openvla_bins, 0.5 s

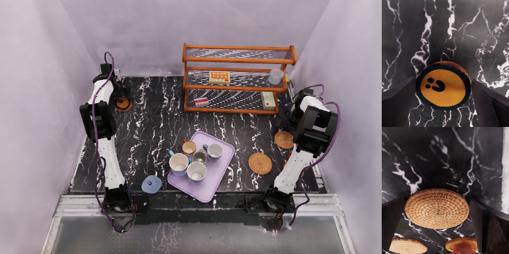R 479 29 1052, 7 41 91, 92 32 -22, 88. L -385 -163 1164, -7 0 100, 98 -17 7, 81. Camera 942, -3 -52 -85

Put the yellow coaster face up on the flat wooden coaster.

130 119 123 128 128 128 255 128 128 128 128 127 129 255
